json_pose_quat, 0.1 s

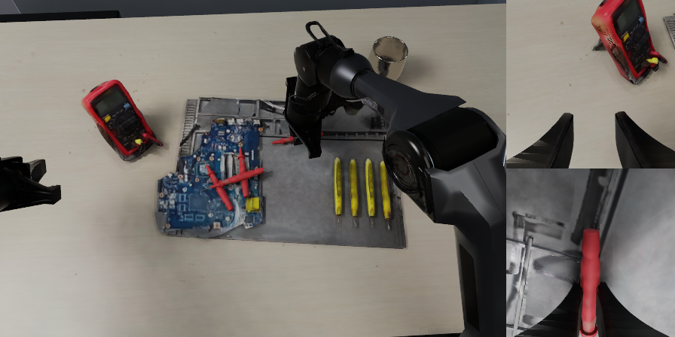R 415 -109 15, 0 1 -100, -99 -15 0, 9. L 286 311 166, 72 -14 -68, -19 -98 0, 29. Camera -18 -3 715, 46 -2 -89, -4 -100 0
{"right": {"position": [0.415, -0.109, 0.015], "rotation": [0.004, -0.759, 0.651, 0.004], "gripper": 0.009}, "left": {"position": [0.286, 0.311, 0.166], "rotation": [0.039, 0.912, -0.087, 0.399], "gripper": 0.029}}

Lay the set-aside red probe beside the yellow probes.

{"right": {"position": [0.415, -0.110, 0.041], "rotation": [0.022, -0.757, 0.654, -0.003], "gripper": 0.002}, "left": {"position": [0.287, 0.311, 0.166], "rotation": [0.039, 0.912, -0.086, 0.399]}}
